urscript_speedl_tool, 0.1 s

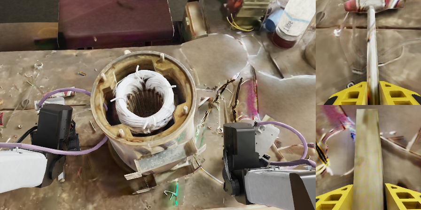R 277 703 339, 46 65 60, 81 -2 -59, 33. L -209 704 378, -18 71 69, 98 4 21, 13. Camera 720, 5 83 56, 100 -6 0

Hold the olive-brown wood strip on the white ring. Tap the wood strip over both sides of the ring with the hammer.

speedl(in_tool([0.000, 0.000, 0.000, 0.00, 0.00, 0.00]), a=5) # right
rq_move(115) # right
speedl(in_tool([0.021, -0.001, -0.010, 0.02, 0.04, -0.03]), a=5) # left
rq_move(162) # left
